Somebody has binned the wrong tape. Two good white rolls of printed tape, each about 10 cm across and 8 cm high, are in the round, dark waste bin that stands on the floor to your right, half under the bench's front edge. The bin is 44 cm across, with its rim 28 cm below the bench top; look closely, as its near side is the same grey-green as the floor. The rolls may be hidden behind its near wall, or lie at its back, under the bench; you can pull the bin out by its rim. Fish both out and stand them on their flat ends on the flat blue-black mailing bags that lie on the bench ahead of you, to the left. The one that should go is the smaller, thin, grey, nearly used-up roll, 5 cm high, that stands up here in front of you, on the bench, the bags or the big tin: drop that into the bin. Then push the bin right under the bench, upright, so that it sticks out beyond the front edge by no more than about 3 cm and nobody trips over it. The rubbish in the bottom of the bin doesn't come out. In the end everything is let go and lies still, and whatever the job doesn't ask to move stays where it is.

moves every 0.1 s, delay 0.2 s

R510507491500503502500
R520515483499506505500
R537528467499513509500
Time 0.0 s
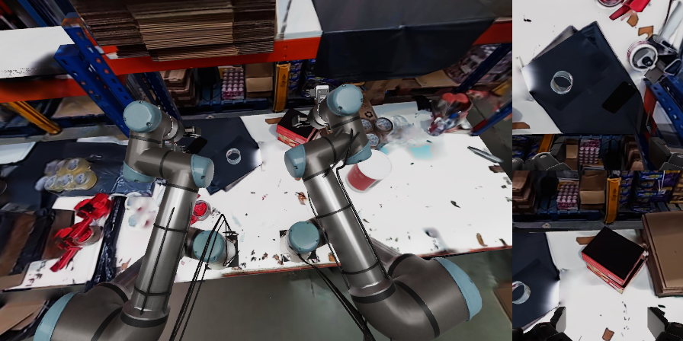C562 R545664386494587549600502507087 L427664374496587549400500493087

R551539454498518512500
R562549443499523515500
R569555435499527516500
R572559430500530516500
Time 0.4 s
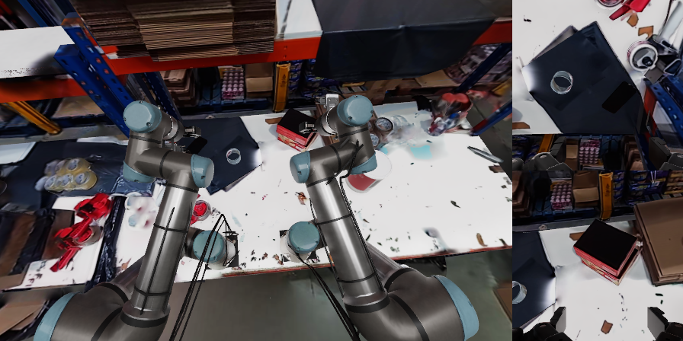C562 R554670379494587549600508498087 L427664374496587549400500493087

R573561427500532516500
R572562425501534516500
R572563424502535515500
R571563422503536515500
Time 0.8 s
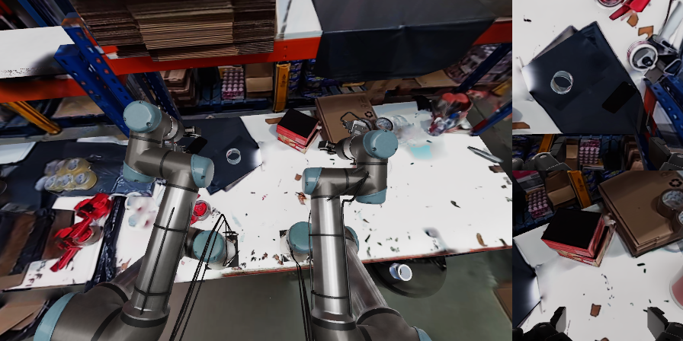C562 R572684364494587549594521474087 L427664374496587549400500493087

R570563421503537514500
R569563420504537513500
R568564419505538513500
R566563417506538512500
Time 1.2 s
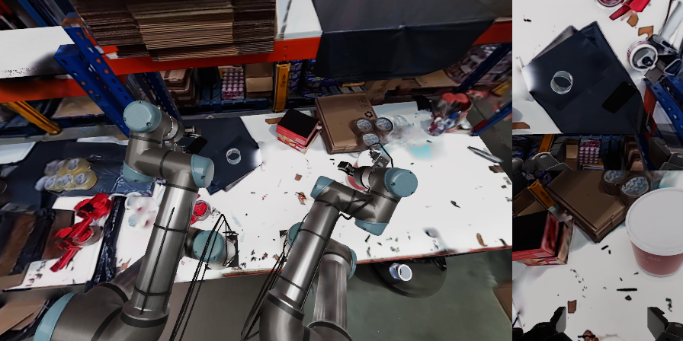C562 R590699346498586551579533448087 L427664374496587549400500493087

R565563416506538512500
R564562413507537511500
R562562412508536510500
R561561410509536510500
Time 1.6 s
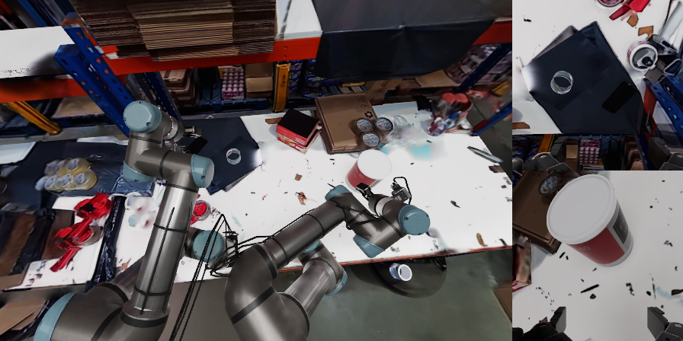C562 R607714327506584554555542428087 L427664374496587549400500493087

R560561409510535509500
R558561408510534508500
R558561407511534507500
R557561408511533507500
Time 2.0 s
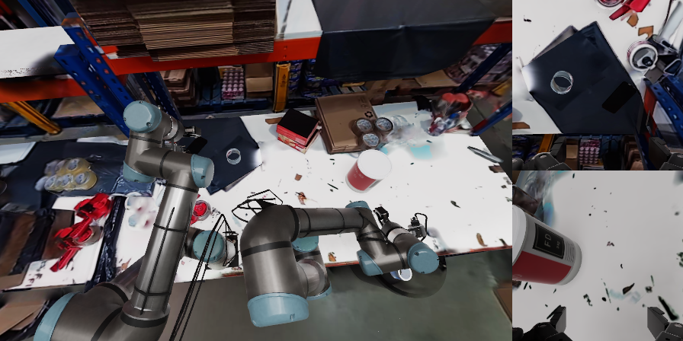C562 R623729306515581556528551419087 L427664374496587549400500493087

R557562408512532506500
R556565410513531506500
R555569412514530505500
R554574416515529505500
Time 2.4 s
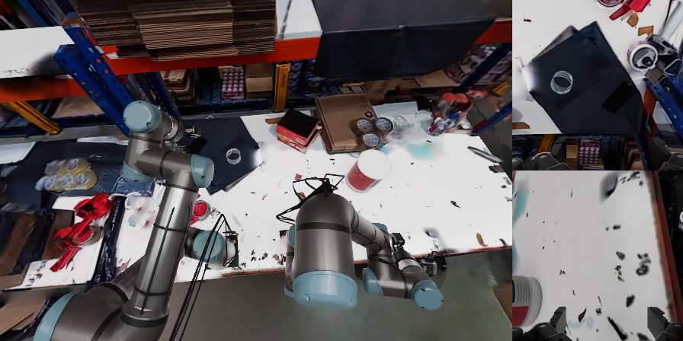C562 R638743285526577558501559420087 L427664374496587549400500493087

R553579419515528504500
R552585425515527504500
R550590430515525504500
R545595437514523503500
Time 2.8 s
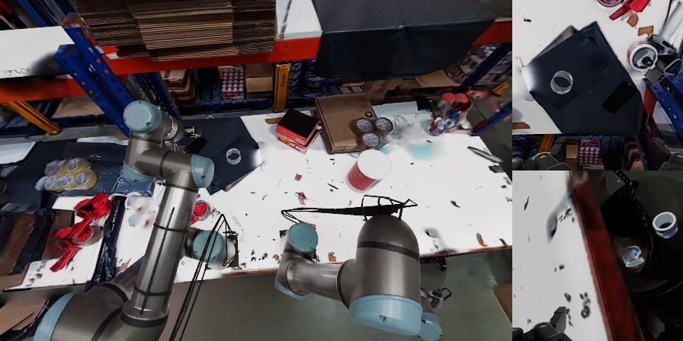C562 R652760265537572559480568430087 L427664374496587549400500493087

R540599442513521503500
R529594451510517502500
R519589458508514502500
R508573469505509502500
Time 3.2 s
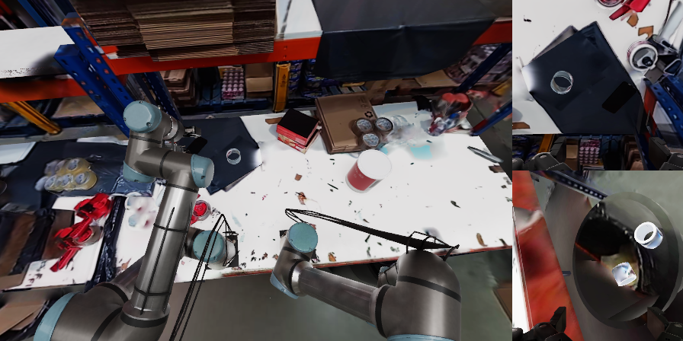C562 R664782250547566558465575444087 L427664374496587549400500493087

R501559477503506502500
R498540486502503502500
R498525492
R498514496
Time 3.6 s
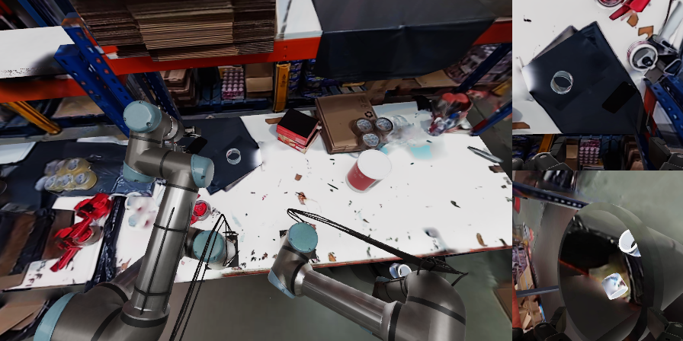C562 R667801241551564557458576451087 L427664374496587549400500493087

R499507498
R499503499
hold
hold
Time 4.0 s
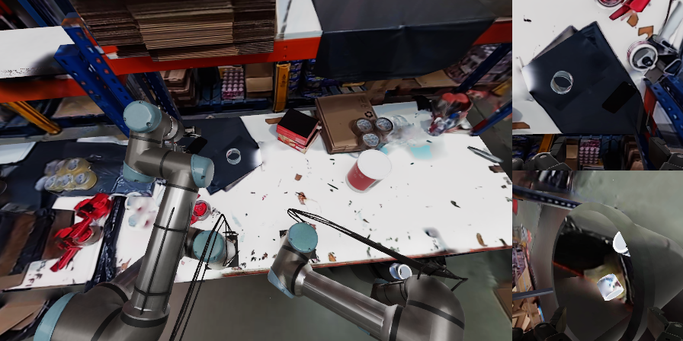C562 R667805240551565557457576452087 L427664374496587549400500493087

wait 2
R503513501498499501492
R507526502496498502492
R512548504493497505492
R516565506491495506490
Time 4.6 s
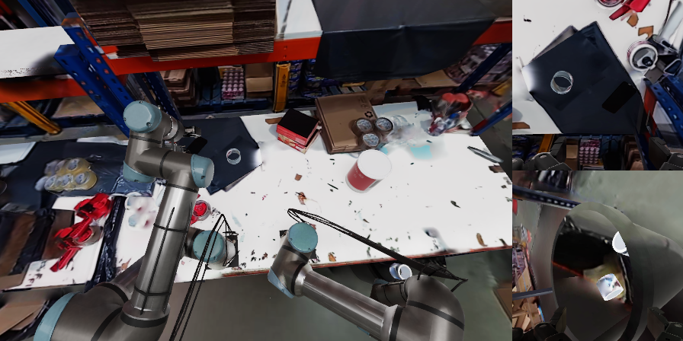C562 R667807240550565557457576452087 L427664374496587549400500493087

R518573509491495507500
R519577512492495506500
R518569515494496505500
R517561516496497503500
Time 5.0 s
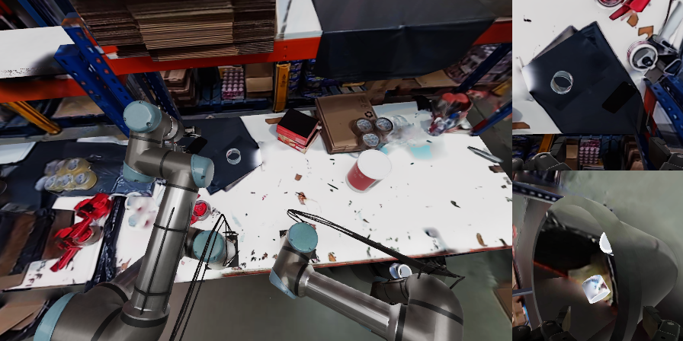C562 R671822241545571554455570445078 L427664374496587549400500493087

R516553517498498502500
R515547517
R513540516
R512535515
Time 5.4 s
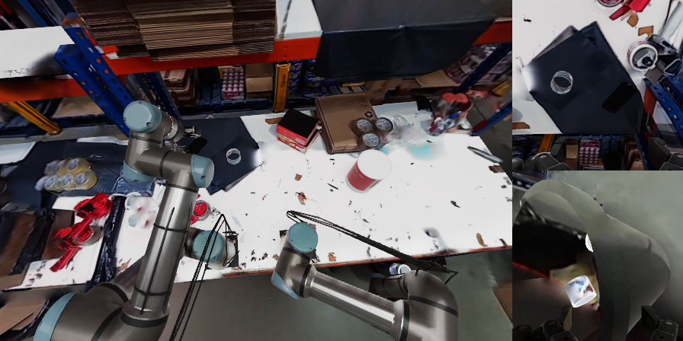C562 R675837245541574553455567441077 L427664374496587549400500493087

R508525511
R506516507
R503509504
R502505502
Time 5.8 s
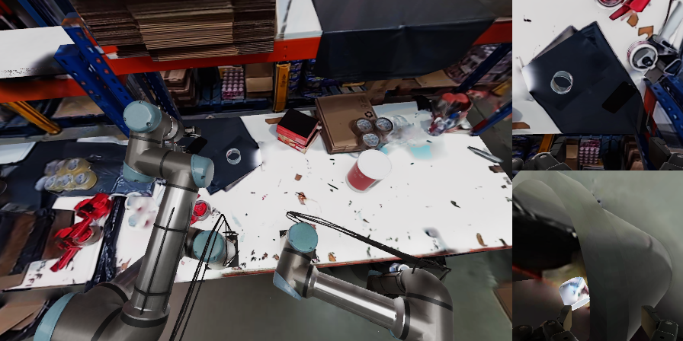C562 R677844248541574553455567441077 L427664374496587549400500493087

R501502501
hold
hold
hold
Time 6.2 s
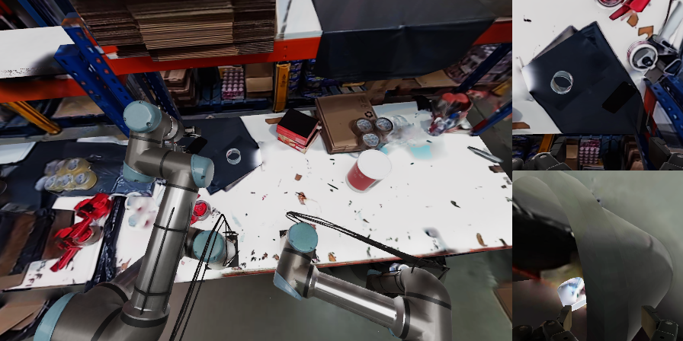C562 R678846249541574553455567441077 L427664374496587549400500493087

hold
R500500500500500500460
R500500500500500500460
R499501499500500500460
hold
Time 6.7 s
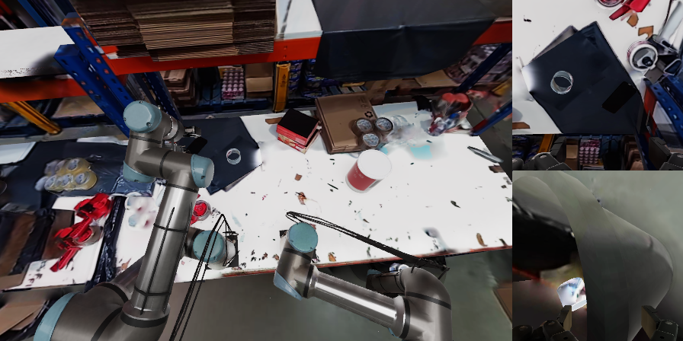C562 R678846249541574553455567441077 L427664374496587549400500493087

R499501498500500500465
R499501499500500500481
R496495495500500500482
R492490490500500500482
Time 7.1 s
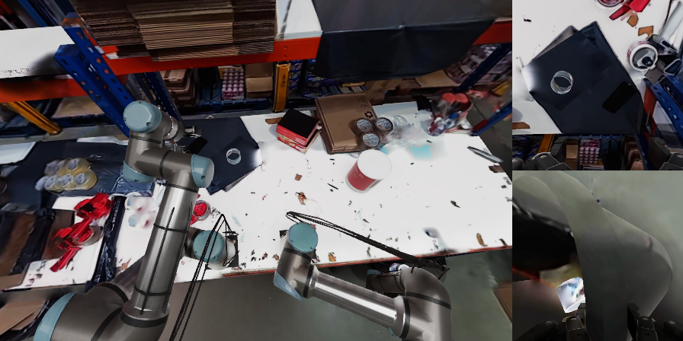C562 R678846249541574553455567441046 L427664374496587549400500493087

R489489486500500500482
R487489482
R488490481
R488491480
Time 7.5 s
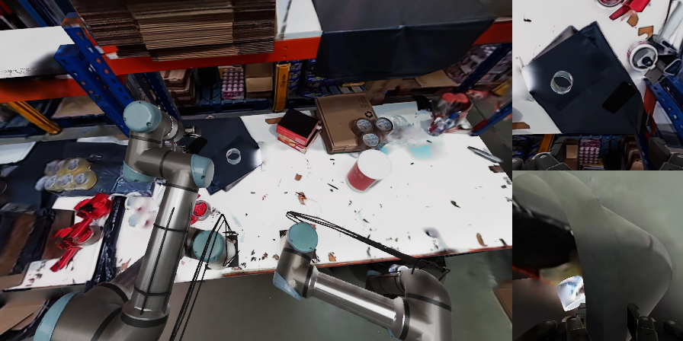C562 R675846247540575553454567441046 L427664374496587549400500493087

R487492480
R487492480
R487493480
R489493483
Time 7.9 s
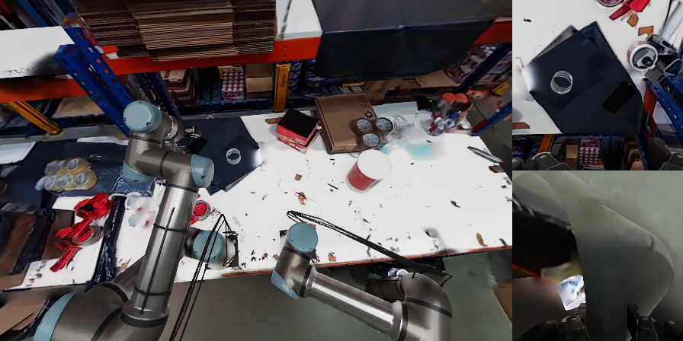C562 R672844243540575553454566441046 L427664374496587549400500493087

R490494483
R489495482
R489495481
R488495480
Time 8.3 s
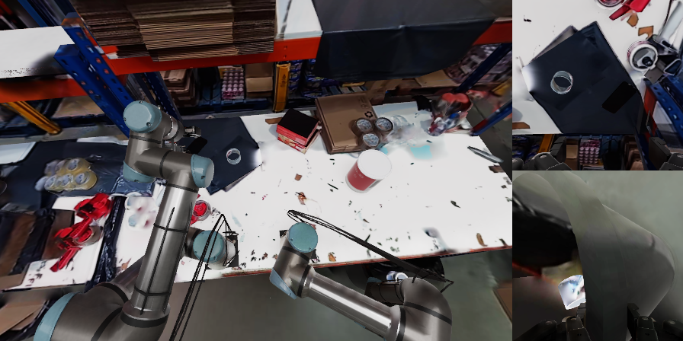C562 R669844239540575553454566441046 L427664374496587549400500493087

R487495480
R487495480
R487495480
R489495483
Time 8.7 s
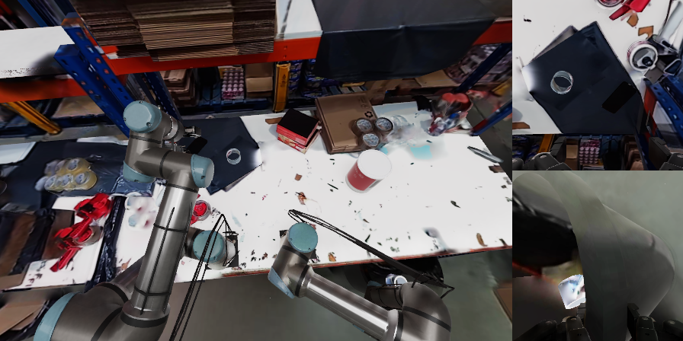C562 R665844234540575553454567441046 L427664374496587549400500493087

R489495483
R489496483
R488496481
R487496480
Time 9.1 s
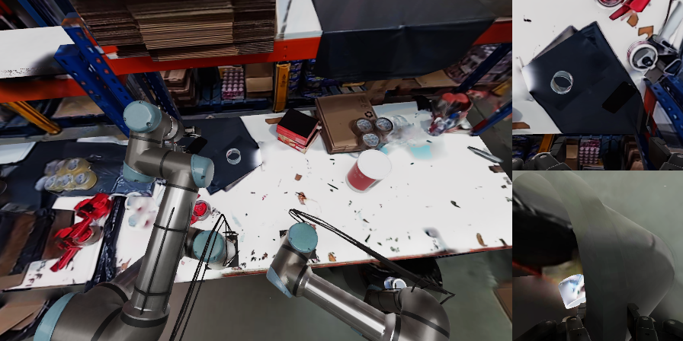C562 R662844230540575553454567441046 L427664374496587549400500493087

R487495479
R487495478
R487495478
R490495482
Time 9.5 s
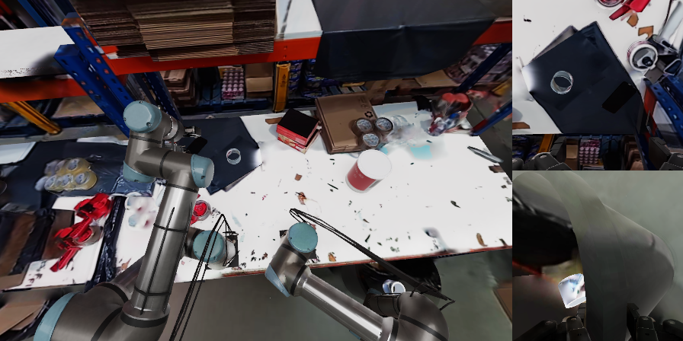C562 R658844226540575553454567441046 L427664374496587549400500493087

R490495482
R490495482
R489495480
R488495479
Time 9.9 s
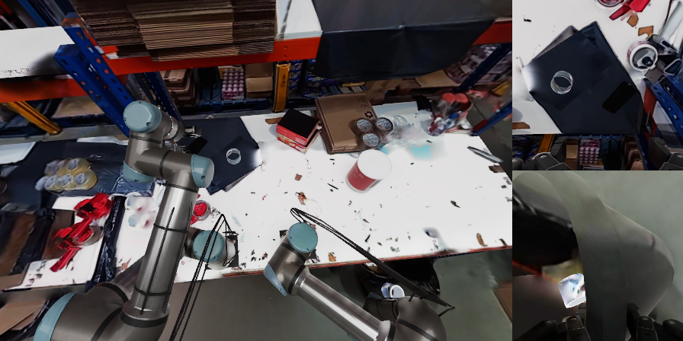C562 R655844221540575553454567441046 L427664374496587549400500493087

R488495478
R487495478
R487496477
R490496481
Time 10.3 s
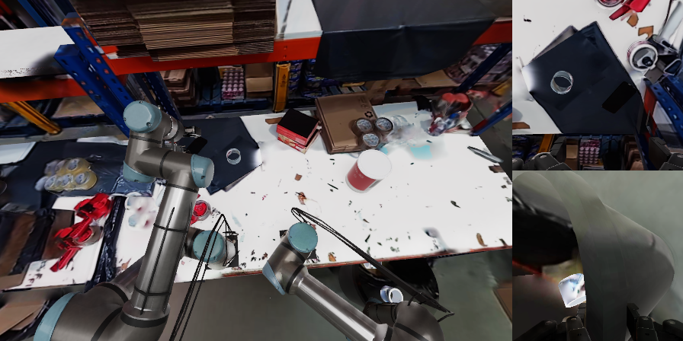C562 R652844217540575553454567441046 L427664374496587549400500493087

R489496481
R489495480
R488495479
R487495478
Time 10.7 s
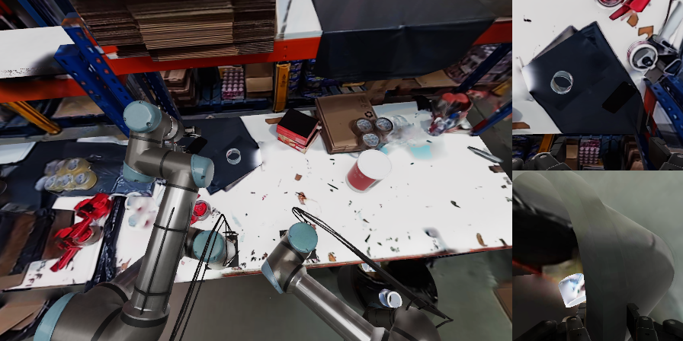C562 R648844213540574553454567441046 L427664374496587549400500493087

R487495478
R487496478
R487496478
R490496482
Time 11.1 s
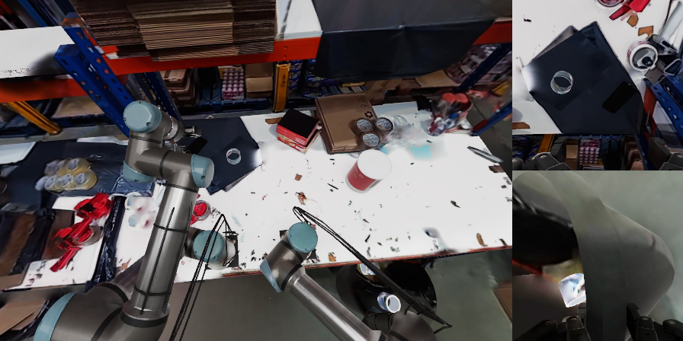C562 R645844208540574553454567441046 L427664374496587549400500493087

R490496481
R489496481
R488495480
R487495479
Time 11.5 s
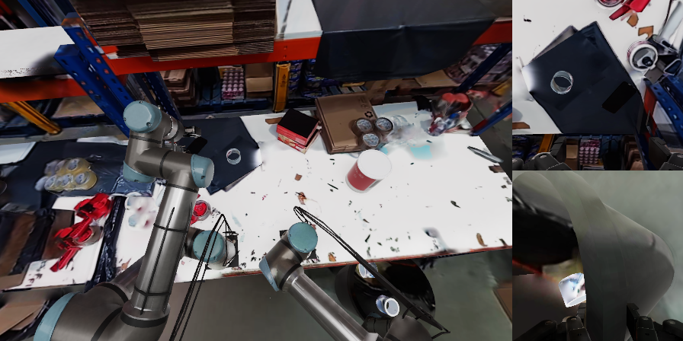C562 R642844204540574553454567441046 L427664374496587549400500493087

R487495478
R487495478
R487496478
R490496481
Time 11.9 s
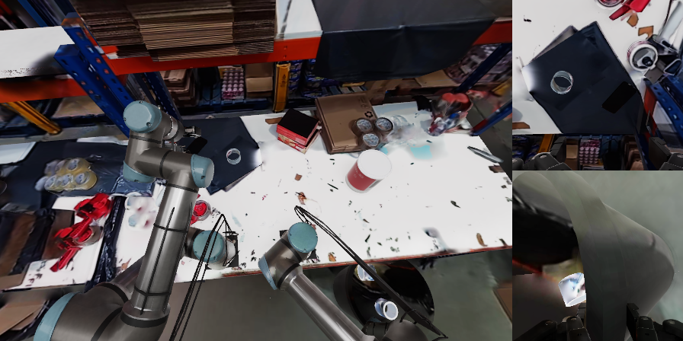C562 R638844199540574553454567441046 L427664374496587549400500493087

R491496482
R492497484
R492497484
R492497485
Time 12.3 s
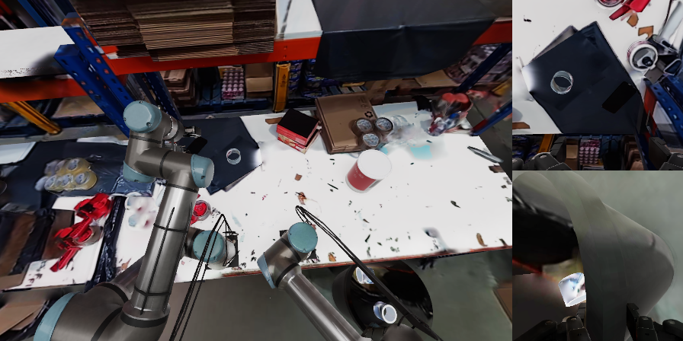C562 R635844195540574553454567441046 L427664374496587549400500493087

R493498486
R493498487
R494498488
R494498488
